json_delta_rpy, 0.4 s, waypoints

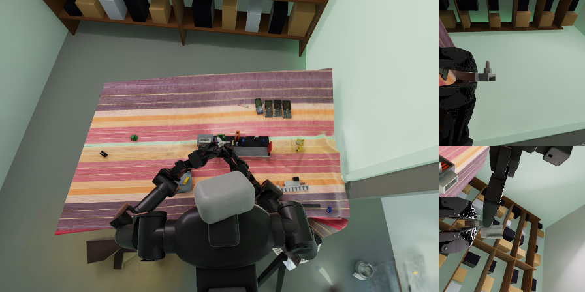R 372 -24 268, 77 55 31, 35 -79 50, 10. L 377 -3 291, 42 -87 26, -88 -46 -11, 15. Camera 66 0 1286, 30 0 -96, -5 -100 -2

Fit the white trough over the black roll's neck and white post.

{"right": {"position": {"x": -0.1, "y": -0.9, "z": 2.5}, "rotation": {"roll": 0.3, "pitch": -0.2, "yaw": -0.1}, "grip": 0.00}, "left": {"position": {"x": 1.1, "y": 0.1, "z": -0.7}, "grip": 0.27}}
